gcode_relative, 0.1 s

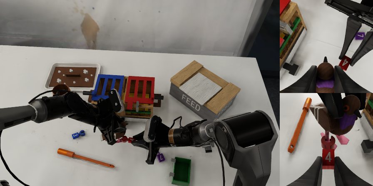R 244 -25 81, 13 86 -50, 99 -13 3, 15. L 267 29 135, 25 -56 -79, -93 -38 -3, 22. Camera -152 -69 821, 63 5 -77, 8 -100 0

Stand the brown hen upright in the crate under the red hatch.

T1 G91 G1 X0.0 Y0.0 Z0.0 A0.0 B0.0 C0.0 S0.0
T2 G91 G1 X0.0 Y0.0 Z0.0 A0.0 B0.0 C0.0 S0.0
